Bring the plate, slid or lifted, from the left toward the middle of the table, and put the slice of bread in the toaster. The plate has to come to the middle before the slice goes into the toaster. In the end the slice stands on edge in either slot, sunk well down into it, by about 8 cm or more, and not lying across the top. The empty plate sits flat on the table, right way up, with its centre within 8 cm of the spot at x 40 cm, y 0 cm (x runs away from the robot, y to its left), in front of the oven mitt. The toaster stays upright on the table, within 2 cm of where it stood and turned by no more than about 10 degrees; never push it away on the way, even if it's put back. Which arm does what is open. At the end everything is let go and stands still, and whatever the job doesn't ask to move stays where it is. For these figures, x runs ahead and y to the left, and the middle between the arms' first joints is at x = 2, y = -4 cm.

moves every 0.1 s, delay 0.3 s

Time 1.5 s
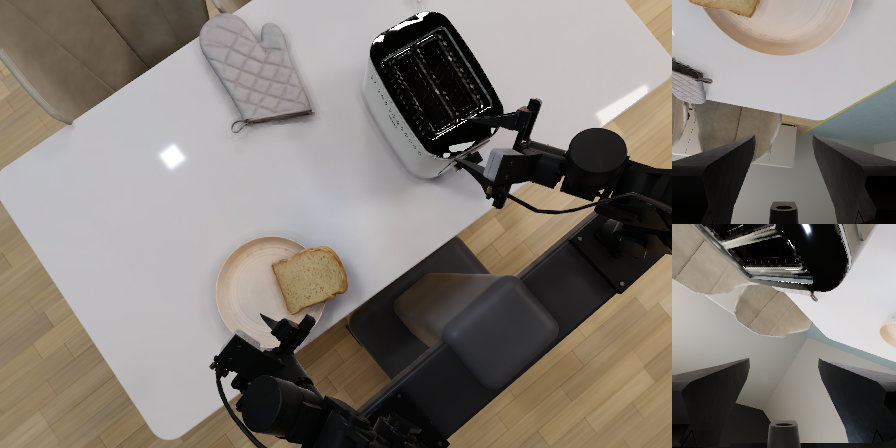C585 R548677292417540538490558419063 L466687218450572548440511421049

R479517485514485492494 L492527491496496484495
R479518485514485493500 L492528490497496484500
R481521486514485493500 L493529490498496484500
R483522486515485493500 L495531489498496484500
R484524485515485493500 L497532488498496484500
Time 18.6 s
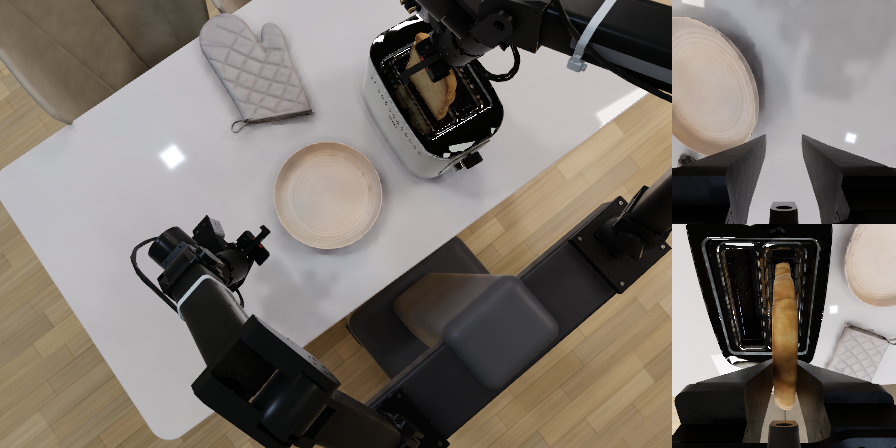C585 R540678325488597522414501449016 L464717249526594523431535436031

R498521501
R498519501
R499519500
R499516500
R499511501
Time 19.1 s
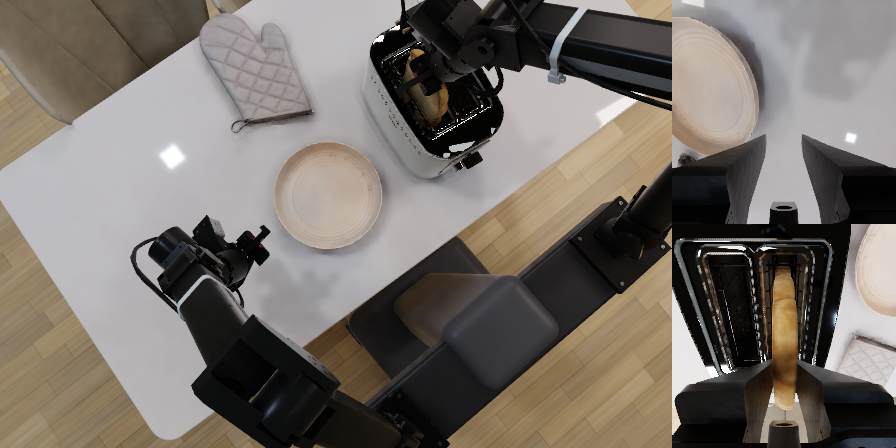C585 R540691326488597522414501449016 L464717249526594523431535436031

R499509500
R499508500
R499509499
R499510499
R500510499
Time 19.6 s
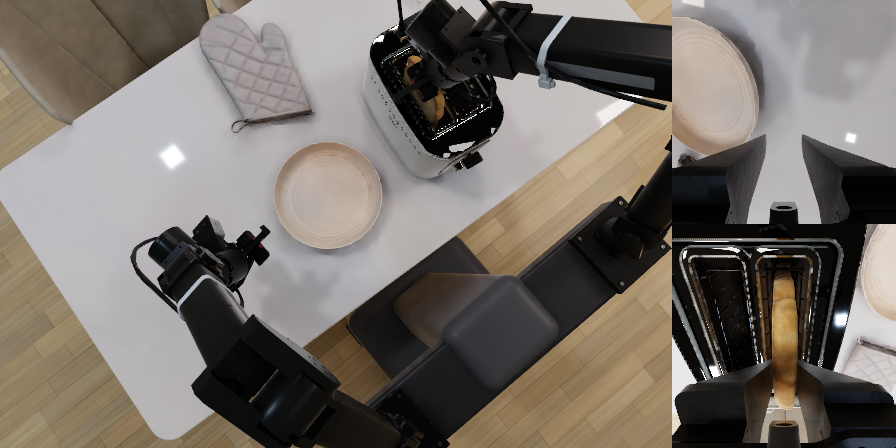C585 R540696326488597523414501450016 L464717249526594523431535436031

R500507499
R499504499
R499502499
R500502499
hold
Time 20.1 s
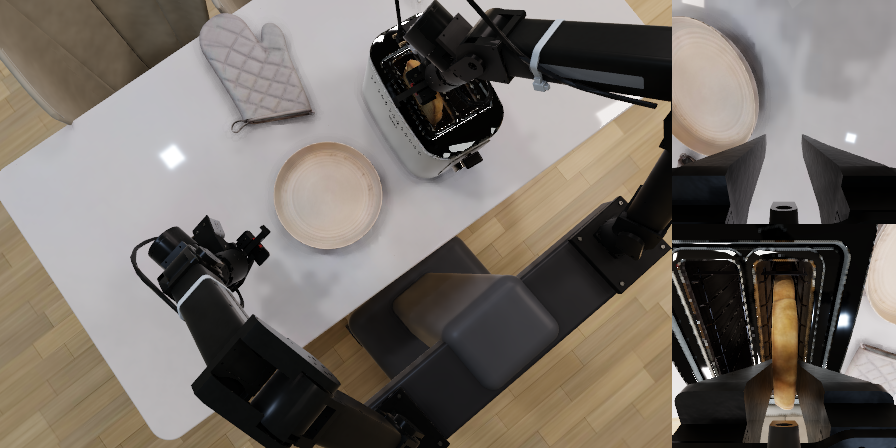C585 R540699326488597523414501450015 L464717249526594523431535436031

hold
hold
hold
hold
hold
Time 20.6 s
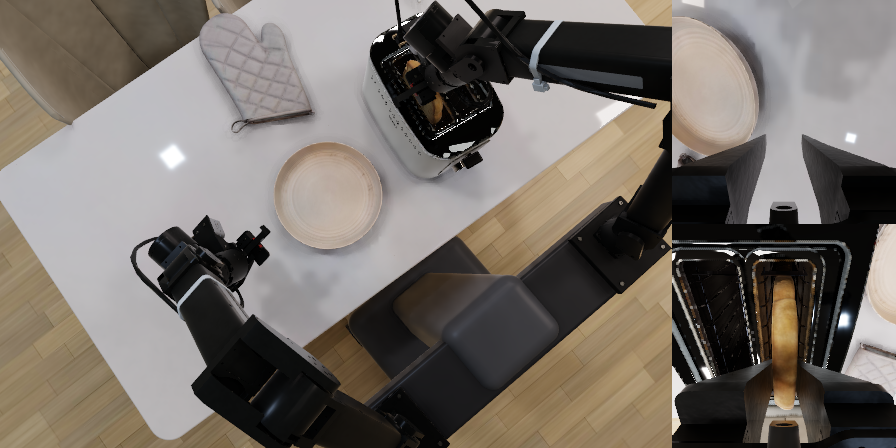C585 R540699326488597523414501450015 L464717249526594523431535436031

hold
R499500500500501500521
R500500500500501499521
R500500500500501499517
hold
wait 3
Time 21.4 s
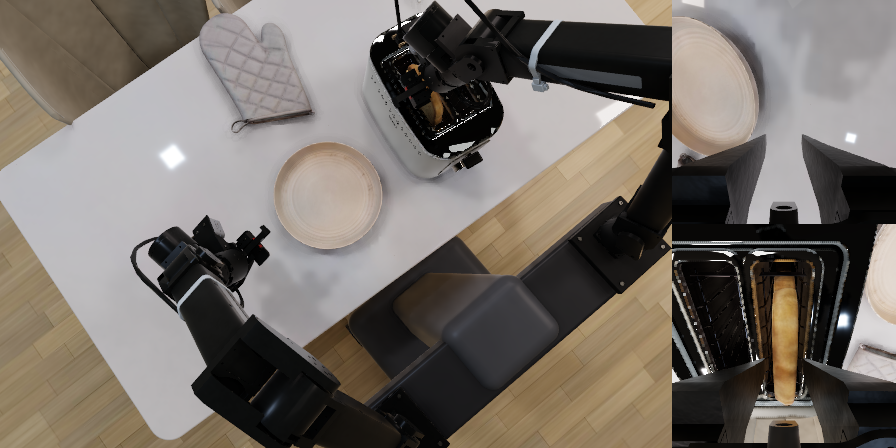C585 R540699326488597522414501450035 L464717249526594523431535436031

R500488500
R500476500
R502461498
R505454495
R509461489
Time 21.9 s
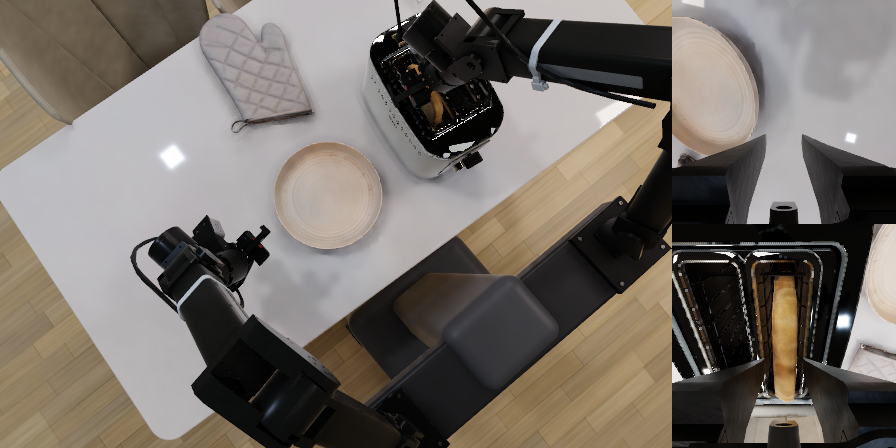C585 R539696326489597522413501450035 L464717249526594523431535436031

R512470486
R509486490
R505495496
R502501499
hold
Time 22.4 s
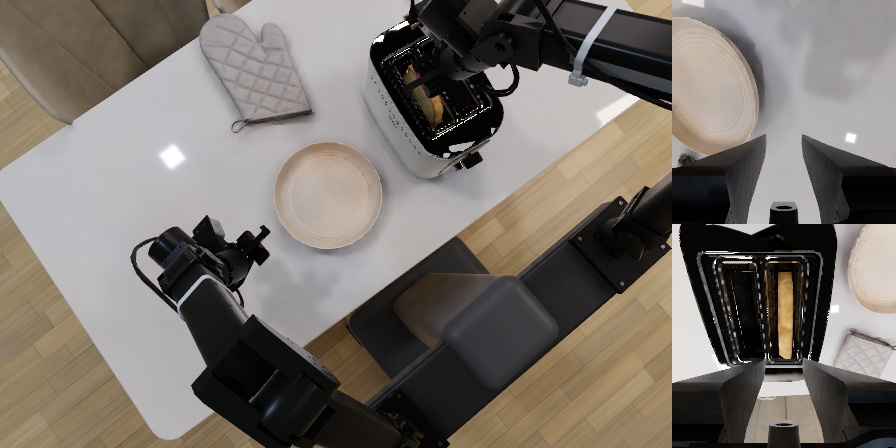C585 R542679322488597523413501450035 L464717249526594523431535436031

hold
hold
hold
hold
hold
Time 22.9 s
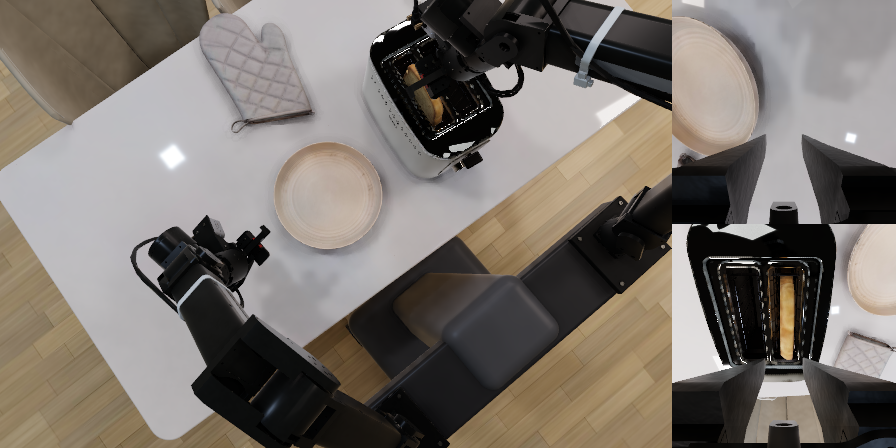C585 R542679322489597523413501450035 L464717249526594523431535436031

hold
hold
hold
hold
hold
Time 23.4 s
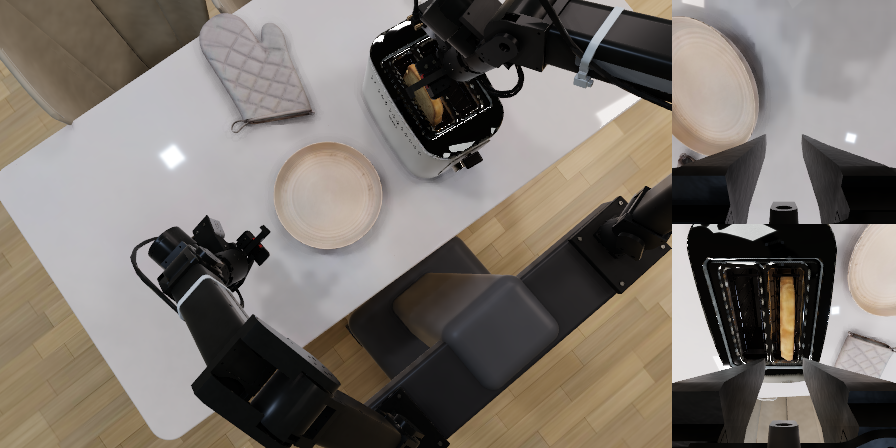C585 R542679322489597522413502450035 L464717249526594523431535436031

hold
hold
hold
hold
hold
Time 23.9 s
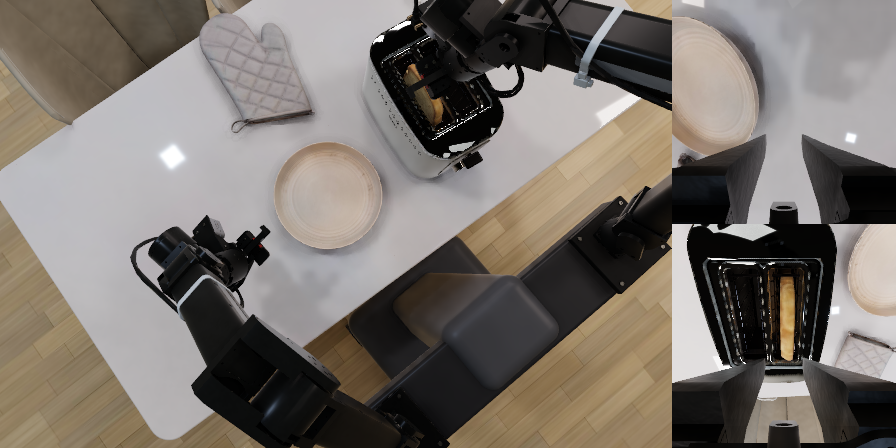C585 R542679322489597523413502450035 L464717249526594523431535436031

done
